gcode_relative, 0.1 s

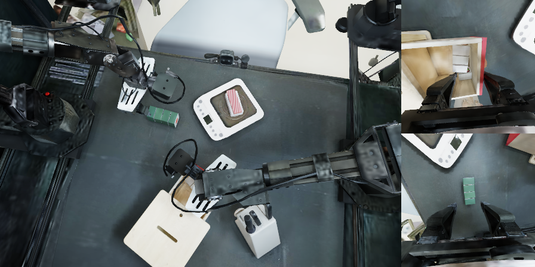R -86 -187 96, 5 26 -97, 99 -17 0, 60. L 116 20 57, -8 3 -100, -89 44 9, 57. Camera 178 -6 745, -29 -4 -96, -16 99 0

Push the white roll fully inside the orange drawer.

T2 G91 G1 X-0.8 Y-0.2 Z0.2 A0.0 B0.0 C0.0 S63.1
